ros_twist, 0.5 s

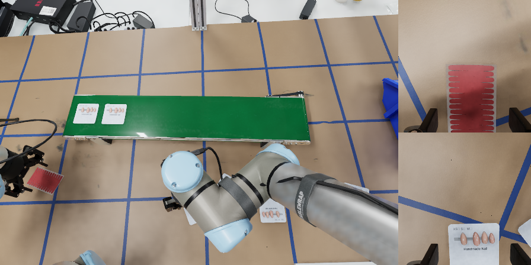R 296 34 48, 0 0 -100, 33 -94 0, 83. L 384 524 42, 0 0 -100, 93 -36 0, 79. Camera 173 -22 811, 41 4 -91, -2 -100 -5

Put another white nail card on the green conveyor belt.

right_twist: {linear: {x: 0.000, y: 0.001, z: -0.004}, angular: {x: 0.00, y: 0.00, z: 0.00}}
right_gripper: {position: 0.083}
left_twist: {linear: {x: 0.000, y: 0.000, z: 0.000}, angular: {x: 0.00, y: 0.00, z: 0.00}}
left_gripper: {position: 0.079}
